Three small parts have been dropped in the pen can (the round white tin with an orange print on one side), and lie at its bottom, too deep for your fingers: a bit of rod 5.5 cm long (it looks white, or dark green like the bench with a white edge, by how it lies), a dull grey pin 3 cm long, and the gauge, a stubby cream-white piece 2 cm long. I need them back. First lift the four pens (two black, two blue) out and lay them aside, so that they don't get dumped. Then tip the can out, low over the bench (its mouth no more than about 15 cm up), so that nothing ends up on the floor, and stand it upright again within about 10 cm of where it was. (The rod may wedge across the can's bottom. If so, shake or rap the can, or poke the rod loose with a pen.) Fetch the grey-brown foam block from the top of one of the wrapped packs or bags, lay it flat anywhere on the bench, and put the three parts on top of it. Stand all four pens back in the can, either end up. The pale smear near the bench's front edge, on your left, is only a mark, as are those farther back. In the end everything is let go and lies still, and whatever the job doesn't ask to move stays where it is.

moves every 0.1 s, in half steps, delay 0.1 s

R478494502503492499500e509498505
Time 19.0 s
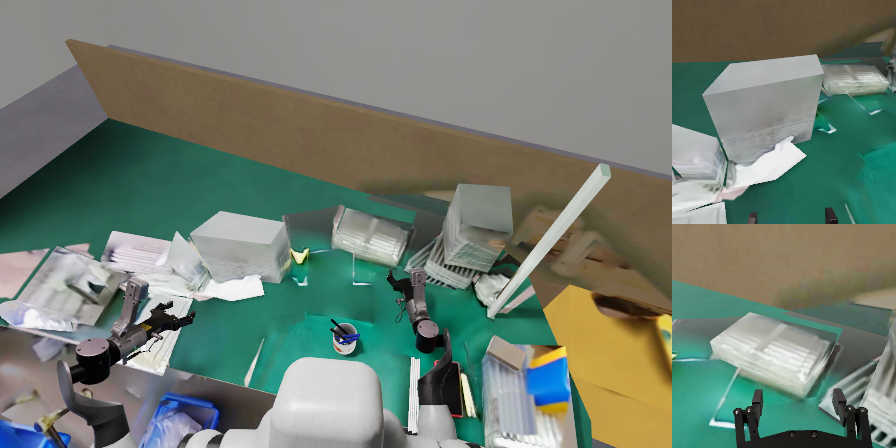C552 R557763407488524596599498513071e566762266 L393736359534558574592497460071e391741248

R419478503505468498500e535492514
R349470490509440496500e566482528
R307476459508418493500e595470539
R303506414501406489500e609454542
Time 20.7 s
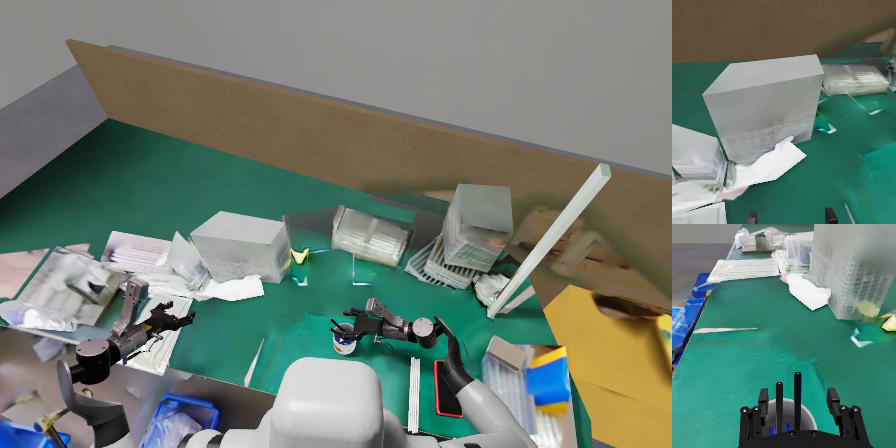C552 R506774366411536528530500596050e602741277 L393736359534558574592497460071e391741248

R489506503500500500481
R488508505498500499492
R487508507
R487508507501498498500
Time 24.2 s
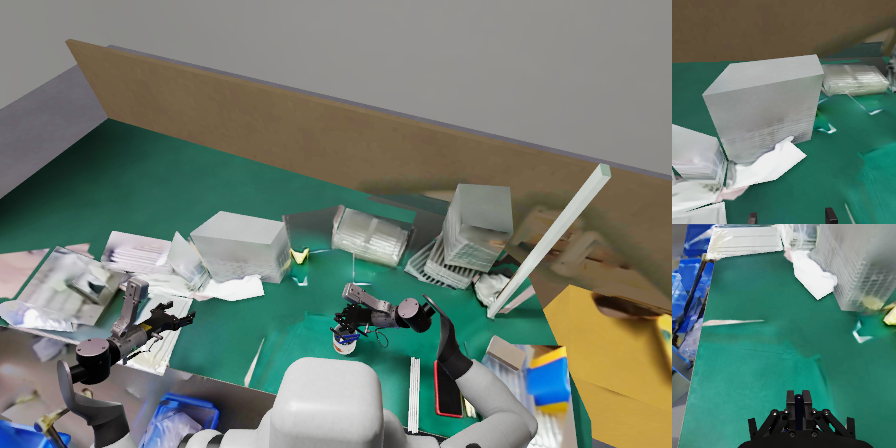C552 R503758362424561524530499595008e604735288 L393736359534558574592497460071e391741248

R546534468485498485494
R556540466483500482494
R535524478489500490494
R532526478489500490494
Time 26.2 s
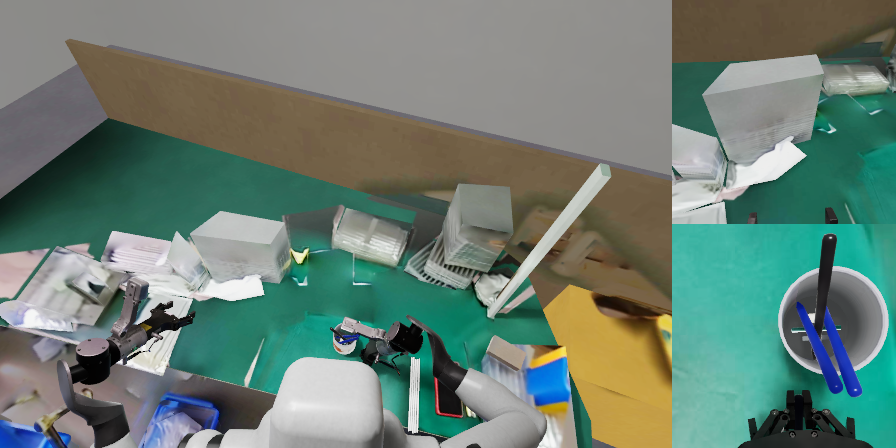C552 R524800348463592514537501593008e607732287 L393736359534558574592497460071e391741248

R500514500
R498516499e501496507
R498518499e502494505
R502512501
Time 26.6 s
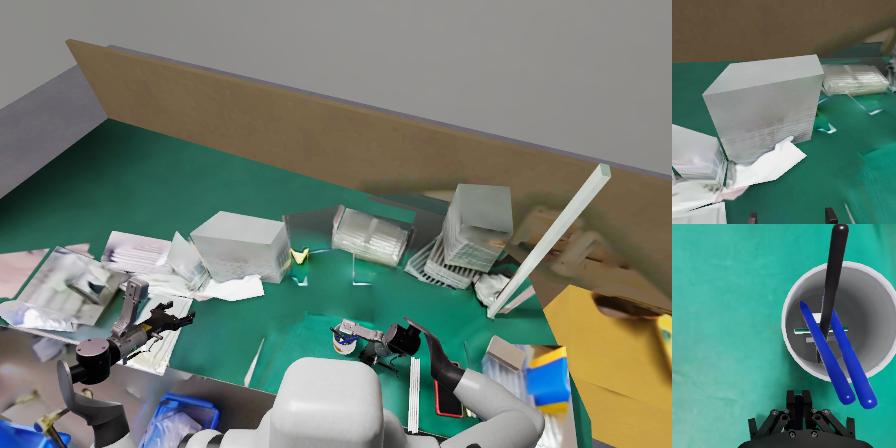C552 R523802348463592514537501593008e607732287 L393736359534558574592497460071e391741248

R502506501501500498514
R503504499501500498513
R503504499500500500510
hold
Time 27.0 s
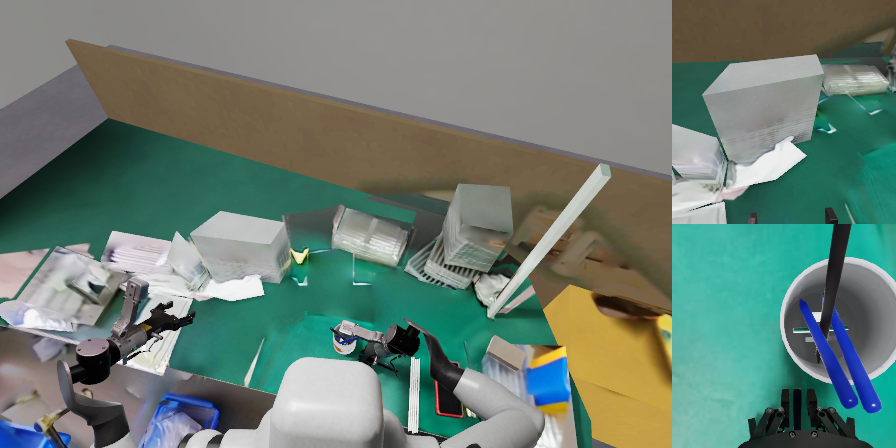C552 R523803349464592514537500593019e607732288 L393736359534558574592497460071e391741248

hold
hold
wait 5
R493462496500500504505
R487426491500498509505
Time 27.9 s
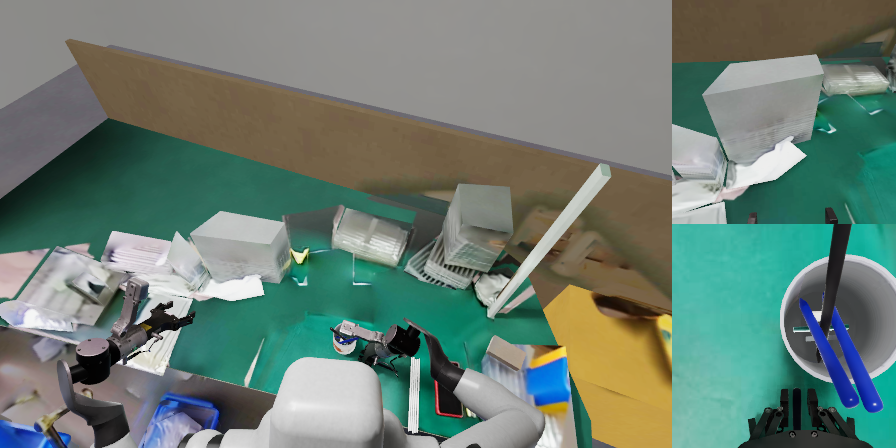C552 R523803348463592514537501593020e607732287 L393736359534558574592497460071e391741248

R472396485501494519500
R461388479503492529500
R454408505509496525500
R456436529511500517500
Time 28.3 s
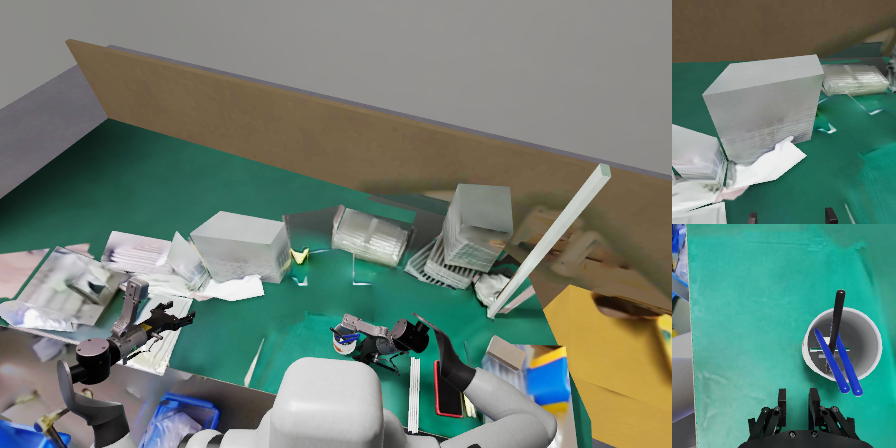C552 R517784345450586513533505594024e610728286 L393736359534558574592497460071e391741248

R456466545512502515500e487508520
R467488550513502514500e489506517
R479502543511502508500
R481502531508502506500
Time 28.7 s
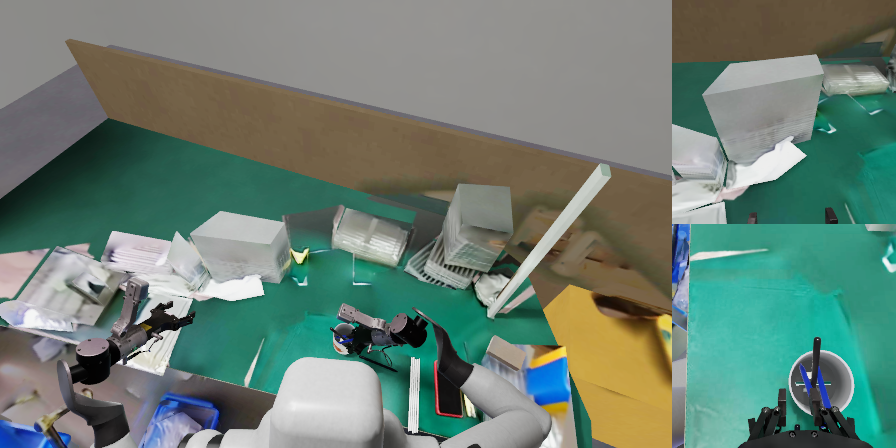C552 R510778353442579520534501594024e609730288 L393736359534558574592497460071e391741248

R482502525507502513500
R483504520506500519500
R488506514504500518500
R492504511503500515500
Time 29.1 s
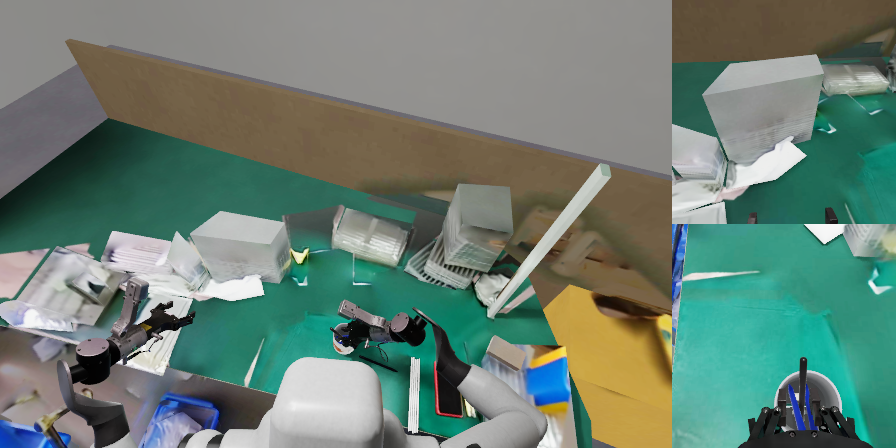C552 R507778358434571525534499594024e607732287 L393736359534558574592497460071e391741248

R494502508503500511500
R493504510502500510500
R490502511502500513500
R489502512504500514500
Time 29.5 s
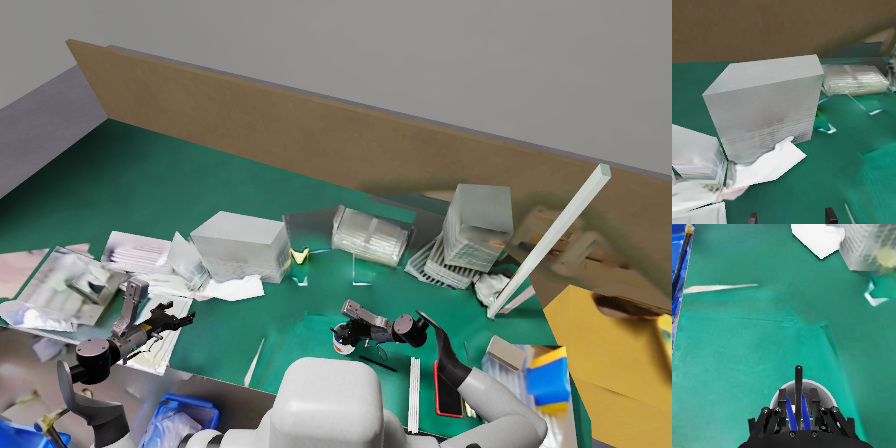C552 R505779360428565526534499594024e607733285 L393736359534558574592497460071e391741248

R494502506501500507500
hold
hold
R497496501
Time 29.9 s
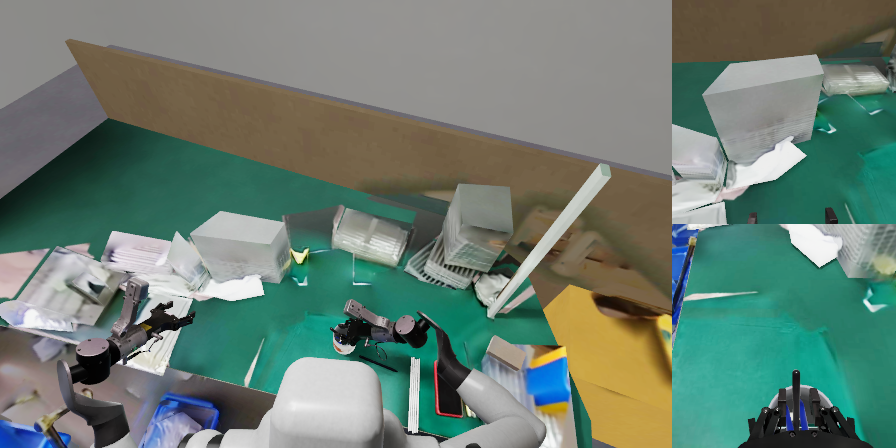C552 R504780361426561526534500594024e606734285 L393736359534558574592497460071e391741248

R497496501
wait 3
R495502502
R489506503
R480516508
R472524510
R473522508
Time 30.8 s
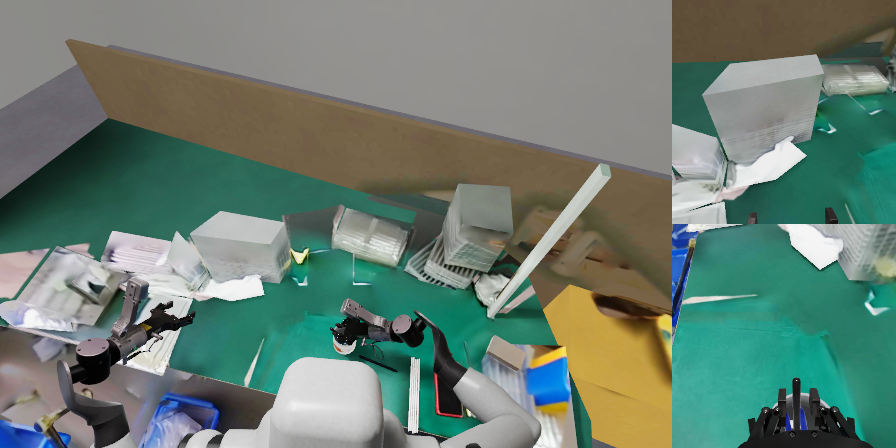C552 R501781362425561526534500594024e604736286 L393736359534558574592497460071e391741248

R478516507
R488512505
R492510503
R497506501500500500477
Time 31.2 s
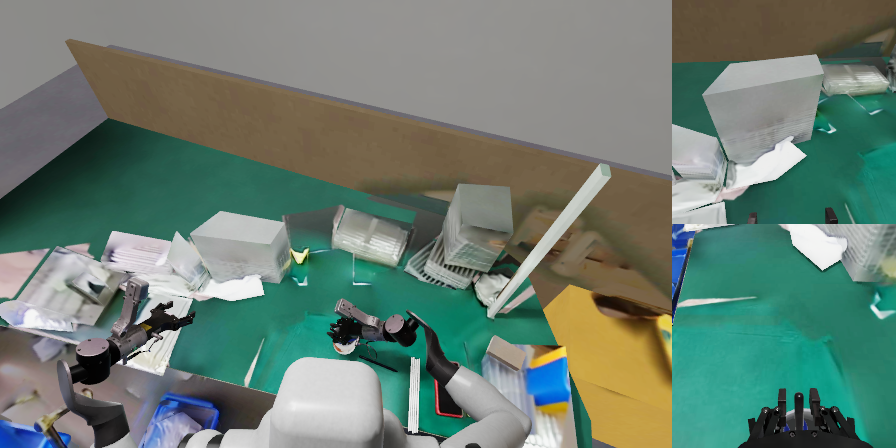C552 R498784363425561526534501594024e601738288 L393736359534558574592497460071e391741248

R497504501502500501477
R500502500500500500487
R503504499501502498494
R501504498501500498494
